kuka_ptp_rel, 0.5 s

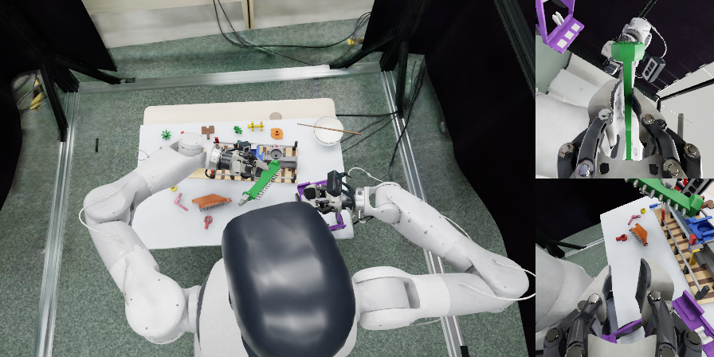R joints 78 1 -105 -125 -12 -40 4, 297 -115 230, 17 96 -21, 93 -22 -28, 27. L joints 14 -55 15 -75 -99 6 -67, 389 -4 242, -28 -96 -7, 57 -22 79, 8. Camera 9 16 1235, 33 -2 -94, -5 -100 0

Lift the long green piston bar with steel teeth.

R: PTP_REL {A1 -3.11, A2 13.27, A3 6.69, A4 0.02, A5 -26.57, A6 -0.79, A7 -8.36}
R: GRIP(27.8)
L: GRIP(0.0)
